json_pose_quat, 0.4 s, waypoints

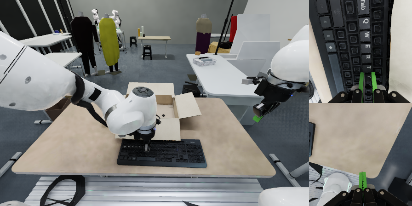R 314 -474 214, 0 0 -100, 34 -94 0, 0. L 290 4 29, 5 0 -100, 100 -3 5, 14. Camera -53 -23 574, 79 -1 -61, 0 -100 2
{"right": {"position": [0.314, -0.474, 0.214], "rotation": [0.000, -0.985, -0.175, -0.001], "gripper": 0.000}, "left": {"position": [0.290, 0.004, 0.029], "rotation": [0.020, 0.717, 0.696, 0.019], "gripper": 0.014}}

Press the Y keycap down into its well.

{"right": {"rotation": [0.001, -0.985, -0.175, -0.002]}, "left": {"position": [0.290, 0.004, 0.037], "gripper": 0.029}}
